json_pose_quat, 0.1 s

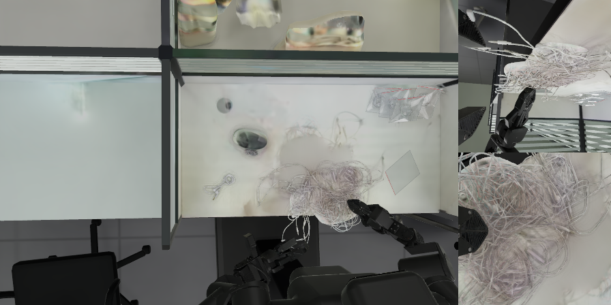R 168 -214 42, 29 37 -88, 79 -61 1, 0. L 30 -16 61, 41 -88 -26, 11 -23 97, 80. Camera 378 314 1162, -2 -6 -100, -1 -100 6
{"right": {"position": [0.168, -0.214, 0.042], "rotation": [0.105, -0.869, -0.431, -0.221], "gripper": 0.000}, "left": {"position": [0.030, -0.016, 0.061], "rotation": [0.596, 0.773, 0.172, 0.131], "gripper": 0.080}}

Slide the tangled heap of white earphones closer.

{"right": {"position": [0.159, -0.215, 0.038], "rotation": [0.107, -0.870, -0.430, -0.217]}, "left": {"rotation": [0.596, 0.773, 0.173, 0.131], "gripper": 0.081}}
